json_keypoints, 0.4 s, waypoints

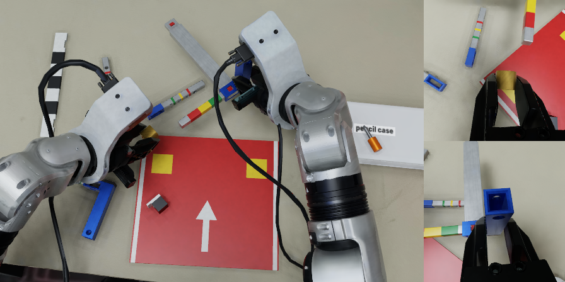R 420 3 91, 50 61 -61, 77 -64 0, 16. L 314 112 65, 60 -42 -68, -57 -82 0, 20. Camera 99 -29 689, 34 8 -94, 23 -97 0
{"right": {"points": [359.4, -70.3, 164.9, 406.1, 14.0, 91.1, 433.7, -8.9, 91.2]}, "left": {"points": [242.0, 162.7, 146.4, 302.5, 95.9, 64.6, 325.3, 128.7, 64.5]}}

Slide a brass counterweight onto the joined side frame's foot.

{"right": {"points": [359.3, -70.3, 164.9, 412.2, 8.9, 91.3, 427.6, -3.8, 91.3]}, "left": {"points": [249.4, 149.4, 153.5, 311.1, 87.7, 70.4, 323.4, 103.5, 70.3]}}
